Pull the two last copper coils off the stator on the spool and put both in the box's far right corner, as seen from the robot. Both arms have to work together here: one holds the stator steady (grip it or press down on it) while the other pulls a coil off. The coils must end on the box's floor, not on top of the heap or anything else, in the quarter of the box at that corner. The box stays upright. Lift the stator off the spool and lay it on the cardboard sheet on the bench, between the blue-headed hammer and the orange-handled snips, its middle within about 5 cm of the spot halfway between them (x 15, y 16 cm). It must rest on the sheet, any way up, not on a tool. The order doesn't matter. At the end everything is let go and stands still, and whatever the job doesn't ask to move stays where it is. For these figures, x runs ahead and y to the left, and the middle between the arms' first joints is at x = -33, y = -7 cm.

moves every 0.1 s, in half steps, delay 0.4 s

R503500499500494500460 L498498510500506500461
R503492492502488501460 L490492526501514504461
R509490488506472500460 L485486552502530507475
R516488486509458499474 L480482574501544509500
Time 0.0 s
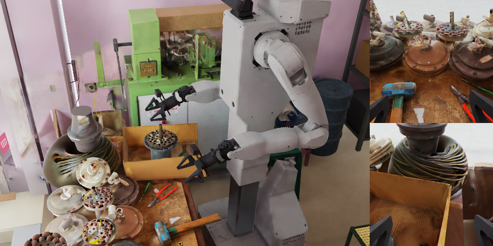C534 R453792700413538469466498594089e604778748 L496790583412537470468500595089e644777641

R517488489511454500490 L479482601502558511500
R511486493511462500500 L486486563499538508500
R513488488509460499500 L486486567499542508500
R513488488506466500500 L488488551500532506500
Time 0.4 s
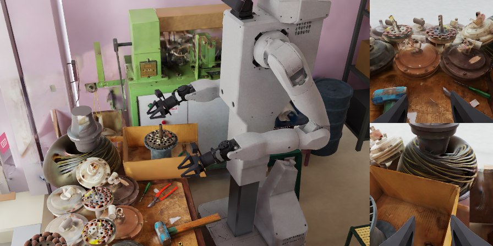C534 R455792697418539459454498589034e602777754 L494789589408534481480498598048e645777638

R511488487508462501500 L484484575501546509500
R509488486506464500500 L484482551501532509500
R507486486508460501500 L480480572500544511500
R509490488508464501500 L487484555499532508500
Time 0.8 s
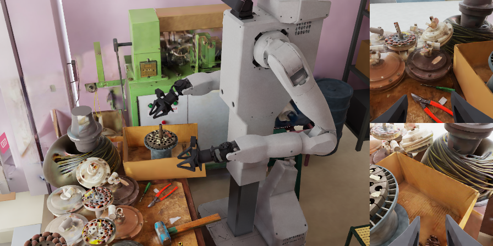C534 R458791695433543440432495573028e594774773 L492788605405530511510496599048e649776626

R509490486508460501500 L483484570499544508500
R509492486506464500500 L486484544499530508500
R511492483509458499500 L482482562498540510500
R507492488508466501500 L487482547501528509500
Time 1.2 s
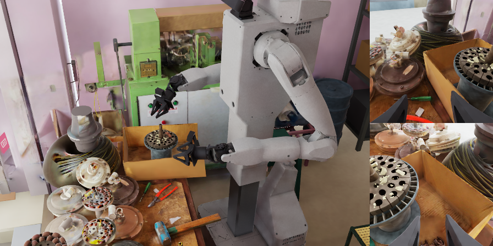C534 R461789692450545426415493553028e583770785 L489786618410524536535495593048e646776615

R511490483510452502500 L489488554500534506500
R513490477509448499500 L486482563501540509500
R509492482509454499500 L488486540499528508500
R493484489507460505500 L486482521499516508500
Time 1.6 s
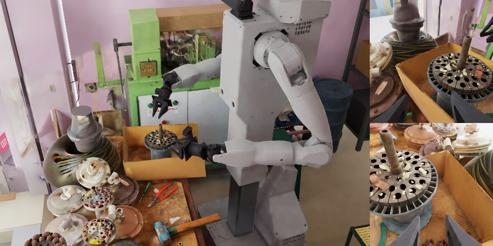C534 R464788689472549417404493528028e569766794 L486784630420519556557496582048e639778606

R499490491508466503500 L495488509499510504500
R504494484508464501500 L499496521499514502500
R502490488506466500500 L501496520499512502500
R501494485506464500500 L498492510499508502500
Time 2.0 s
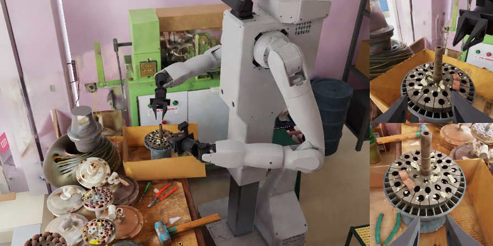C534 R468788684500553415400493496028e552762799 L484782640432515572572499569048e630780601

R495490490506468502500 L501492504
R496490488508466503500 L501494504
R497492490508468503500 L502494505
R499492485506464502500 L503494503
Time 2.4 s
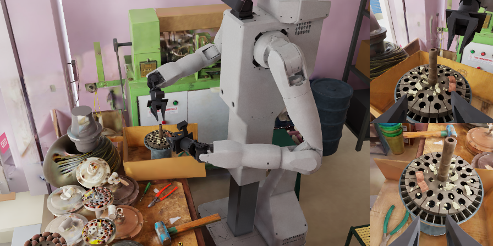C534 R471788681522556420405495471028e539759798 L484782643436515575576499565048e627780600

R500492483506460500500 L503496503
R495490483506468502500 L503496503
R493488483503476503500e443482481 L503496503
R496492494501486503500e457472501 L503496503
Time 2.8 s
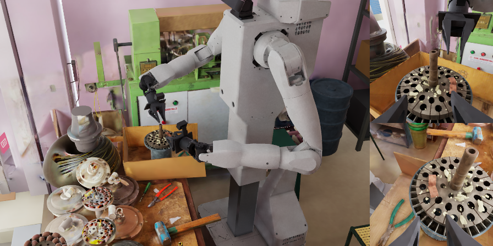C534 R473788679541559430415498448028e527759793 L483782643436514576576499565048e627780599

R492494505504494501500 L503494503
R486492510 L502496501
R495498507
R499498504e493490508
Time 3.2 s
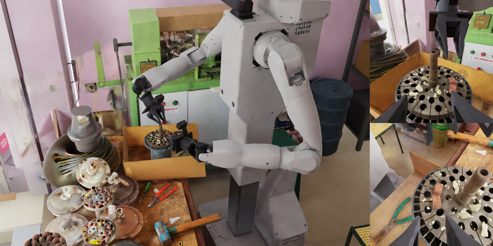C534 R475788674555560442428499431028e517759787 L483782643436514576576499565048e627780599

R499498504
R498496506
R496496505
R498496506
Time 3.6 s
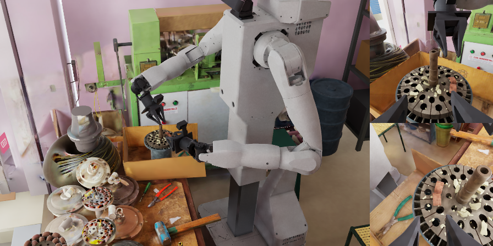C534 R474787675555561443429499430028e515757788 L483782643436515576577499564048e627780599

R499496504
hold
hold
hold
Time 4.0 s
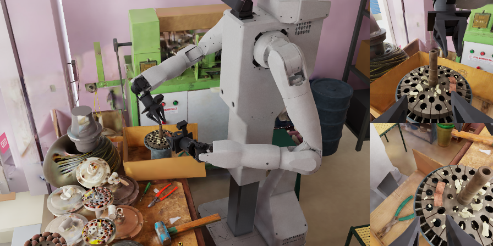C534 R474787675556561444429500430028e514756788 L483782643437515576577499564048e627780599

hold
hold
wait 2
R505504493 L495502509500502500487
R509506488 L487504519500502500487
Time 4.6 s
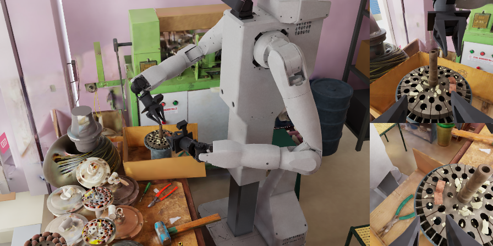C534 R473787676556561444429500430028e514756789 L484782643437515576577499564048e626780598

R514514478500498500500 L470510542499500502493
R520520469500496500500e486498491 L455516560
R524520464e485498488 L448514575
R517514470497496501500 L447508576
R506510477 L454504556
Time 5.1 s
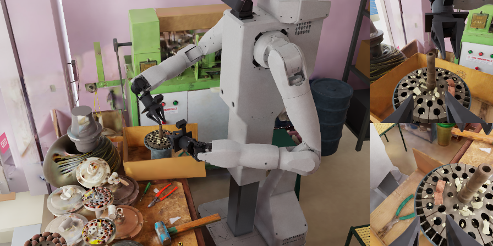C534 R474788675556562444429501430028e514756788 L483782645438515577578500562035e624780599

R509516480 L466504541
R509520488 L480502525503498499465
R507518492e492496499 L486502514503498499465
R501514496e490492503 L496500511503502499480
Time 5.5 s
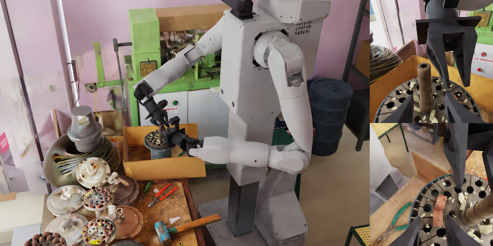C534 R479792669557561445431500428028e512756786 L475786659439515578579501562035e617784605

R497510501 L497500508501500498485
R492506504 L495500507501500498485
R495508502 L497500508501500498485
R497508501 L497500508
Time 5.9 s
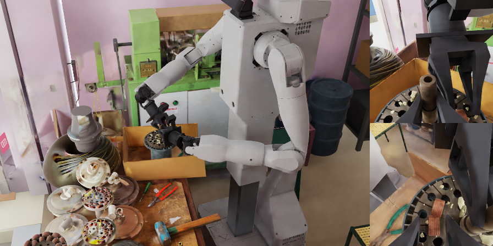C534 R481795666558561445431500428028e512757785 L471787661437514577577501563016e613785608

R498508499 L497500508
R497508501502500501472 L497500508
R496506501502500501472e493494502 L497500508
R497506503502500501487 L495500507
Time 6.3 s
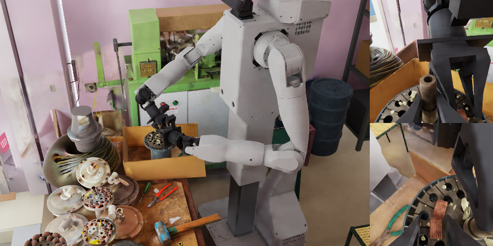C534 R481796666558560445431500427028e512757785 L471787661438515577578500563016e613785608

R497504503501500503490 L497500508
R497504501499500502490 L498500506
R499506502500500500490 L499500504
R499504502 L499500504
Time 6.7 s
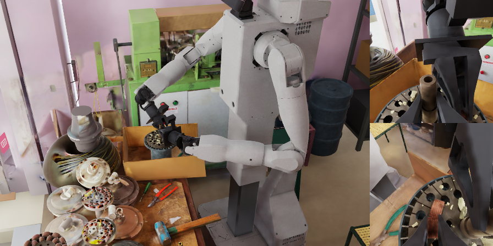C534 R480796666558560445431500427011e511757785 L471787662438515577578500563016e613785608

R499504502 L498500506
R499504502 L499500504
R499504502
R500504500
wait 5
R503502503 L504516495
R508502507503498499490 L508532490
R519498513503494497490 L509538486500498500490
R530496522505490493490 L505538481498494499490
R540498529505488491490 L504536482496494499490
R552498538507484488490 L504534484495494496490
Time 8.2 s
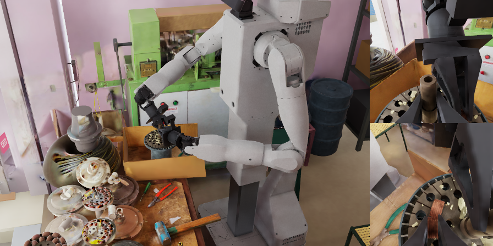C534 R480796666558561445431500427011e511756785 L470787662438514577578500563016e612785609

R559498543507484486490e500476530 L500534481495492496490
R549500528503492492490e499474532 L497534478493492495490
R530496524501494496490 L497534478493490495490
R519488518499496497490 L496534477493490495490
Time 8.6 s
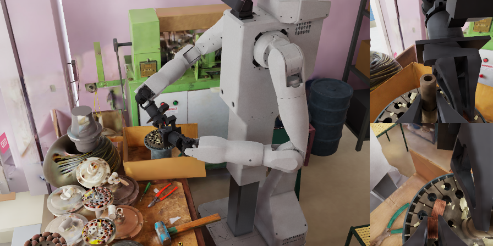C534 R482796669560560448433502425011e511755787 L471786663438510578578501562016e613785609

R512490509 L497534478493492495490
R509492503 L499534478493494495490
R506494500 L499534478493494495490
R504494499 L499534478493494495490
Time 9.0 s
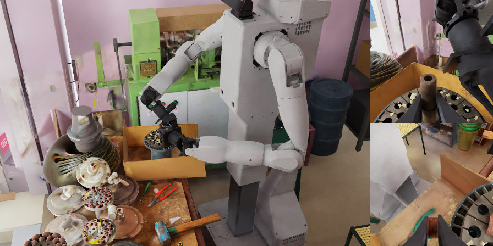C534 R492797675568558455439509421011e512752791 L471786663437510577578500563016e613785610

R504494499 L499534478493494495490
R504494499 L499534478493494495490
R504494499 L499534478493494495490
R504494499 L499534478493494495490
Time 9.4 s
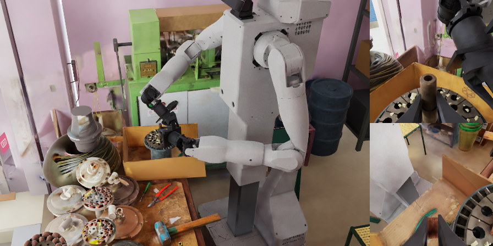C534 R493797676568558455440509421011e512751792 L470786662437509577577500563016e613785610

R503496499 L499534478493494495490
L499534478493494495490
L499534478493494495490
L499534478493494495490
R495490502 L499530480493494495490
R489484507 L500526483493496495490
R469478514508508503490 L498520487493496495490
R452476521514516507490 L499516491493498495490
R423484525522530514490e477454528 L499510496493500495490
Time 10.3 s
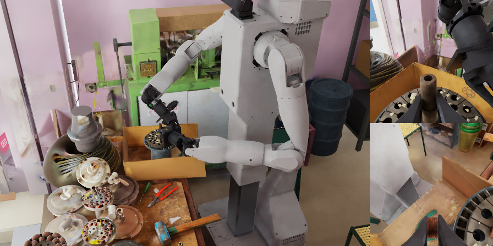C534 R493796676568557454440509421011e512751793 L470786662437509577577500563016e613785610

R405494527529540521490e480454527 L499504497493500495490
R389500530534548525490 L501502498495500496490
R391504524532552524490 L503500499497502497490
R391508520527554525490 L503500499
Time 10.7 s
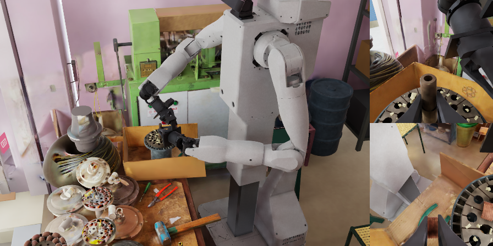C534 R487793678563561453433513427011e511747795 L470786663437510577577500563016e613785610

R389508513523556525490 L501500498
R399512508521552525490
R407516505520548522490 L503504497
R433544497519536513490 L503504497
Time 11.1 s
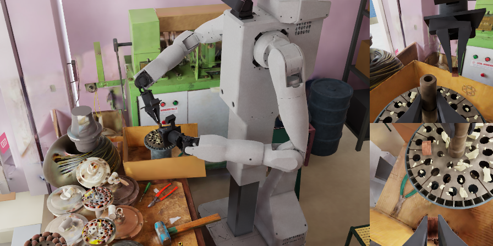C534 R465794685534581452410513459011e508741799 L470786663437513577577500564016e613785610

R451570495518526509490 L503504497
R477586492516514502490 L501504496
R498588487515504495490 L501502496
R503576491513500494490 L501502496
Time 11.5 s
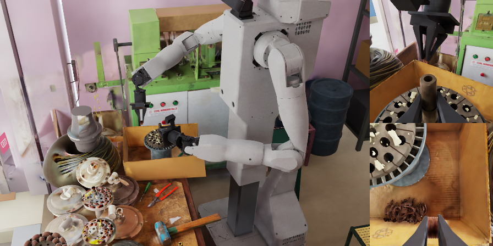C534 R444796687502591459400500495011e507742797 L470786663437513577577499564016e613785610

R497556490510500495490 L501502496
R496542492508500496490 L501504496
R494534494507502498490 L501504496
R497536497507502498490 L501502496
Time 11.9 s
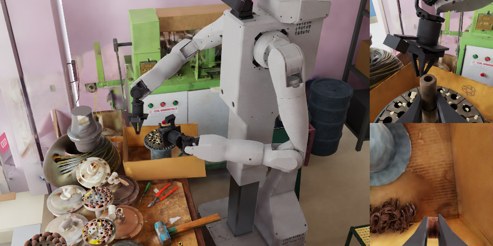C534 R441814687498596470400499503011e506749790 L470786663437513577577499563016e613785610

R502542494 L501502498
R503542492 L501504496
R503540492 L501504496
R504550495e515528476 L501502496
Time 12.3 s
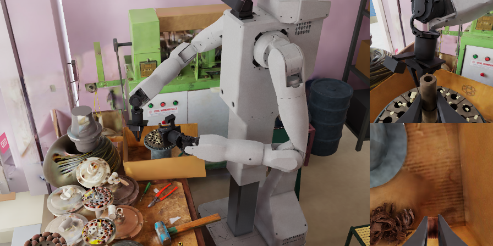C534 R440822686500597476400501504011e505752785 L470786663437513577577499563016e613785610

R508560495e518532473
R515558493
R509542493 L501504498
R501524496 L501504498
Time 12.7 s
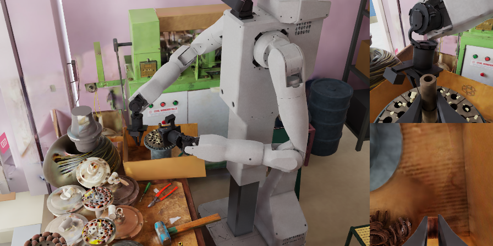C534 R440829685500597477400501504011e505755781 L470786663437513577577499563016e613785610

R499512497 L503502499
R499504497502500501514
R499504497502500501511
R501504498502500501508
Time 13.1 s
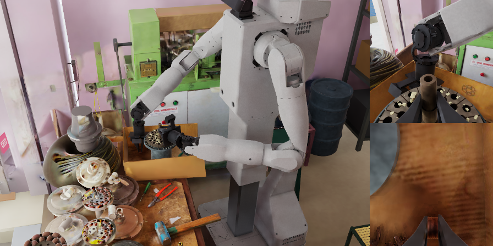C534 R442839684502597477400503504011e508759778 L470786663437513577577499563016e613785610

hold
hold
hold
hold
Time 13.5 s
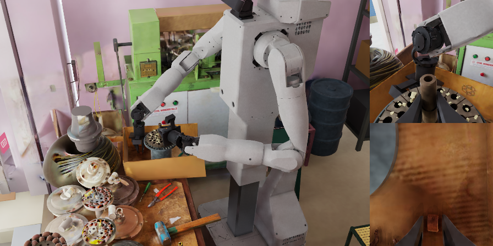C534 R442840684502597477400503504021e508760777 L470786663437513577577500563016e613785610

hold
hold
hold
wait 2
R499490502
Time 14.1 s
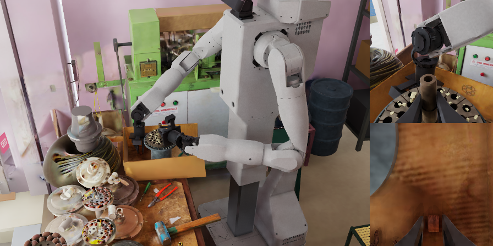C534 R442840684501597478400502504021e508760777 L470786663437514577577500563016e613785610

R499480504
R496460505
R494444504
R491446507
R491452507
R494452506
R498450506496498501500
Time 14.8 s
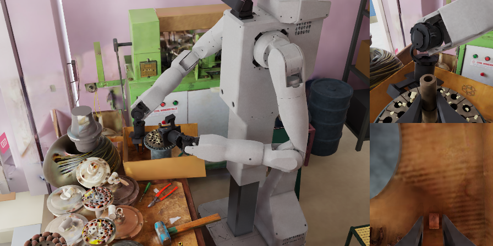C534 R443836683501598478400502504021e508759778 L470786663437514577577500563016e613785610

R496452505493500502500
R495460509495500502500
R497454508493500502500
R500444506489500502500e515494524
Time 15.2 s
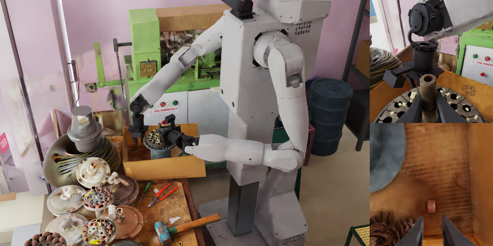C534 R442827684501597478400502504021e506755781 L470786663437514577577500563016e613785610

R503422510486500503500e520490533
R504410512485500505500
R535412508478492503507
R556416505474484501507
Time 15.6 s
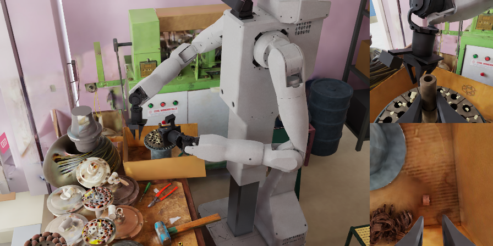C534 R439817684498596472400499504021e506752785 L470786663437514577577500563016e613785610

R599450502470474495505
R627474497466470494500
R641490481463464491500e568492552
R650490463457458489500e562502535
